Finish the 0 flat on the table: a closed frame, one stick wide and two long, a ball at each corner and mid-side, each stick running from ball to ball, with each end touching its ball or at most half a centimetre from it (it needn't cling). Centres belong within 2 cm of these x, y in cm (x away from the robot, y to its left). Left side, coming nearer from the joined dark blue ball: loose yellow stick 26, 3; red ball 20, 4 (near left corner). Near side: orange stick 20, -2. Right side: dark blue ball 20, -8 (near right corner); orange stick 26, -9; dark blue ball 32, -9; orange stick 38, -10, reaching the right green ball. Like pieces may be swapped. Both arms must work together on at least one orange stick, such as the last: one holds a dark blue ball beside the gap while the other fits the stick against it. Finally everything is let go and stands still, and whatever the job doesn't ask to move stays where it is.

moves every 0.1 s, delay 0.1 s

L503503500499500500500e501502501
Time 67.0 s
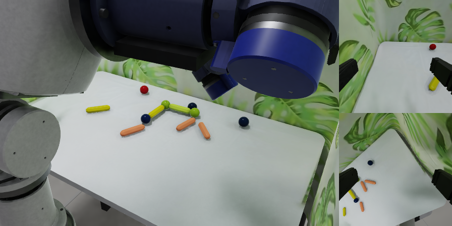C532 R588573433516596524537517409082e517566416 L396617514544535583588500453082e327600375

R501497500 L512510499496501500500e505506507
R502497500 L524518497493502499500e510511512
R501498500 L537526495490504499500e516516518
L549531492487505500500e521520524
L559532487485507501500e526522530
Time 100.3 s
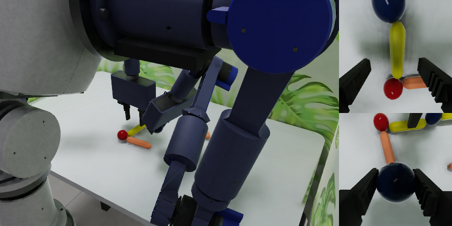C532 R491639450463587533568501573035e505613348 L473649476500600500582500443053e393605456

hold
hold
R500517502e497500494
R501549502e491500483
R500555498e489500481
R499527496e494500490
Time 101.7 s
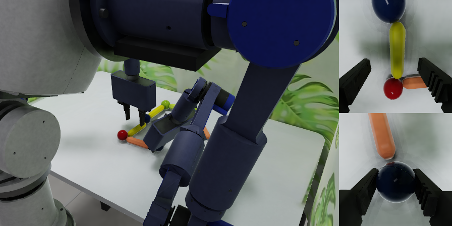C532 R491656450463587533568501573035e502613343 L473649476500600500582500443053e393605456

R498501501
R498500501
R498500501
R498500501
R498500502
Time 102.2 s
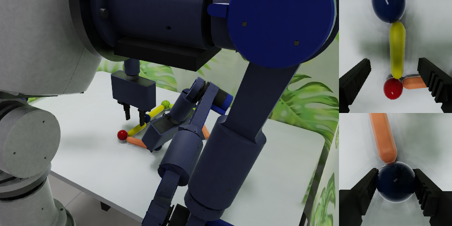C532 R490656451463587533568501573035e502613343 L473649476500600500582500443053e393605456

R498500502
hold
hold
hold
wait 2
R500500500500500500514
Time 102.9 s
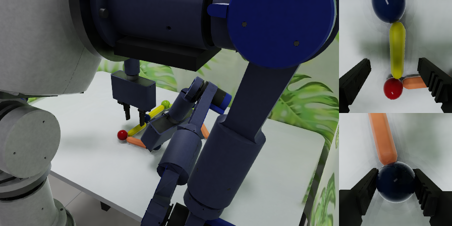C532 R489656451463587533568501573035e501613344 L473649476500600500582500443053e393605456

R500500500500500500513
R500500500500500500506
hold
R500494500
R500488500
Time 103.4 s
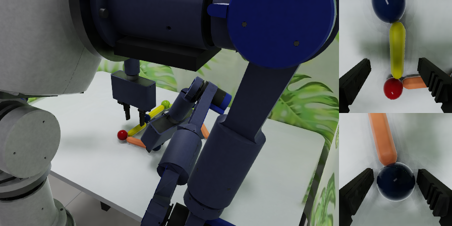C532 R489656451463587533568501573047e501613344 L473649476500600500582500443053e393605456

R500486500
R500486500
R500486500
R500486500
R500486500
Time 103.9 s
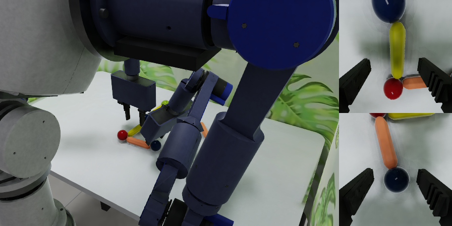C532 R489648451463587533568501573047e501612346 L473649476500600500582500443053e393605456

R500486501
R500491501
R500498500
hold
hold
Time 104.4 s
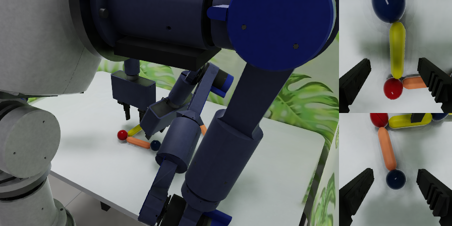C532 R489644452463587533568501573047e500612348 L473649476500600500582500443053e393604458

hold
L506497528504496497500e501498505
L513488588512488491500e503493515
L509479628518485488500e505489521
L500480603516488492500e504491517
L498490544507494497500e502496508
L500498508
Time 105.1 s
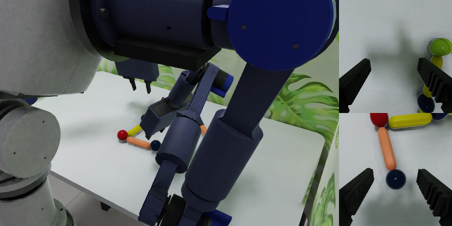C532 R489644452463587533568501573047e501612349 L474642520511597523592499461053e395601464

hold
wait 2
R503501503498501499500e503500505
R512505511494505498500e513500520
R524508521488509496500e525498538
R536507529484513494500e535493554
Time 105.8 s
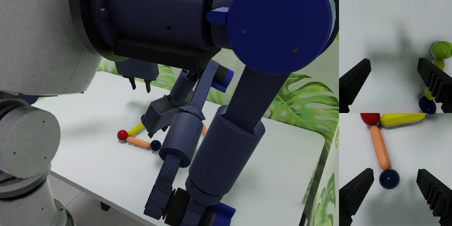C532 R494646456468591527574506567047e507610358 L475642520511597523592499460053e395601464

R548500534483517491500e540486562
R557490535483520488500e542477564
R560481533484522487500e541470562
R555475527487521488500e535468553
R544475519491517490500e526472539
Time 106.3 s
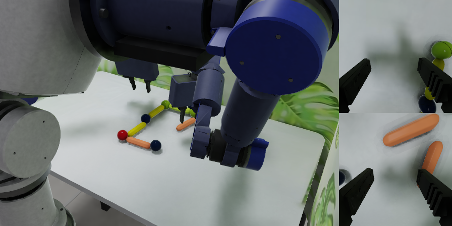C532 R522641473493600504595505532047e524601386 L475642520511597523592499460053e395601464

R527482511495511493500e515482522
R510492505499504497500e506493509
R502498501
hold
hold
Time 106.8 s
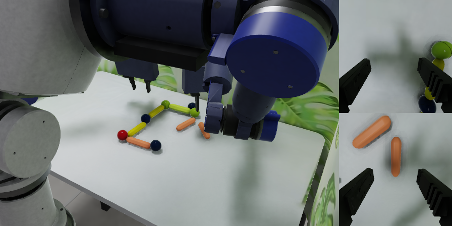C532 R529637476500600500597500522047e530595394 L475642520511597523592499460053e395601464

hold
R500513501e498502498
R501542502e495508491
R501562500499499500500e492511487
R500551497e493509489
R500521497e497505494
R500503499
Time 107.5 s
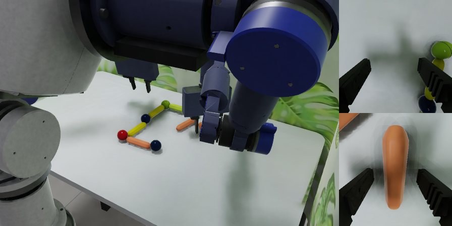C532 R529658475500600499597500523047e528598390 L475642520511597523592499460053e395601464

hold
hold
hold
R500500500500500500466
R500500500500500500466
R500500500500500500479
